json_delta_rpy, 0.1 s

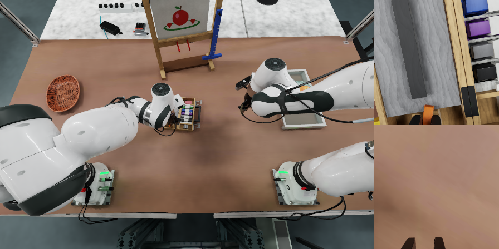R 343 -291 117, 0 -1 -100, 56 -83 0, 19. L 294 126 46, 1 -1 -100, -28 -96 0, 12. Camera -58 18 928, 36 1 -93, 0 -100 -1

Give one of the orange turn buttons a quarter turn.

{"right": {"grip": 0.23}, "left": {"rotation": {"roll": 0.0, "pitch": 0.0, "yaw": 2.6}, "grip": 0.12}}
